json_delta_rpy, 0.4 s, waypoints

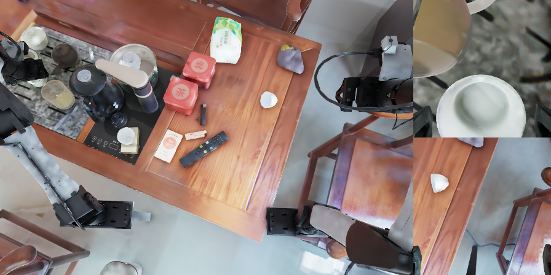R 273 -353 316, 47 -1 -88, 2 -100 2, 98. L 470 626 0, 33 10 -94, 27 -96 -1, 82. Camera -6 -11 819, 31 0 -95, 4 -100 1

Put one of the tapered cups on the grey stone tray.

{"right": {"position": {"x": 0.0, "y": 0.1, "z": 0.1}}, "left": {"position": {"x": 0.2, "y": -4.9, "z": -11.7}, "rotation": {"roll": -1.0, "pitch": 1.0, "yaw": 0.0}}}
